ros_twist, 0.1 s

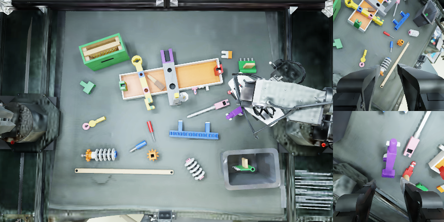R 62 -248 120, 2 -29 -96, 76 63 -17, 43. L 2 309 321, 0 -68 -73, -70 -53 49, 26. Camera -5 -7 717, 7 1 -100, 1 -100 0

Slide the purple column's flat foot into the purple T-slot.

right_twist: {linear: {x: 0.002, y: -0.011, z: -0.037}, angular: {x: -0.01, y: -0.01, z: -0.13}}
right_gripper: {position: 0.044}
left_twist: {linear: {x: 0.000, y: 0.000, z: 0.000}, angular: {x: 0.00, y: 0.00, z: 0.00}}
left_gripper: {position: 0.026}
